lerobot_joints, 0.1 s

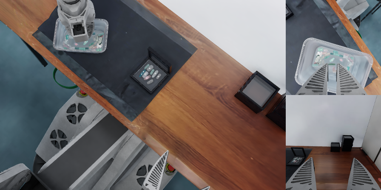R joints -157 -13 14 -167 20 -26 -11, 364 -267 193, 93 -2 -37, -1 -100 2, 118. L joints -26 40 143 -91 -19 1 -54, 503 248 32, -3 2 -100, -80 60 4, 26. Camera 267 -212 1097, 19 17 -97, 65 -76 0
{"right_j1.pos": -157.3, "right_j2.pos": -12.8, "right_j3.pos": 13.7, "right_j4.pos": -167.0, "right_j5.pos": 19.9, "right_j6.pos": -25.8, "right_j7.pos": -10.9, "right_grip.pos": 99, "left_j1.pos": -26.3, "left_j2.pos": 40.0, "left_j3.pos": 142.5, "left_j4.pos": -91.5, "left_j5.pos": -19.4, "left_j6.pos": 0.7, "left_j7.pos": -54.4, "left_grip.pos": 22}

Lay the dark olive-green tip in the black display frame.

{"right_j1.pos": -157.3, "right_j2.pos": -12.8, "right_j3.pos": 13.7, "right_j4.pos": -167.0, "right_j5.pos": 19.9, "right_j6.pos": -25.8, "right_j7.pos": -10.9, "right_grip.pos": 99, "left_j1.pos": -25.9, "left_j2.pos": 40.1, "left_j3.pos": 142.7, "left_j4.pos": -91.4, "left_j5.pos": -19.1, "left_j6.pos": 0.4, "left_j7.pos": -53.8, "left_grip.pos": 23}
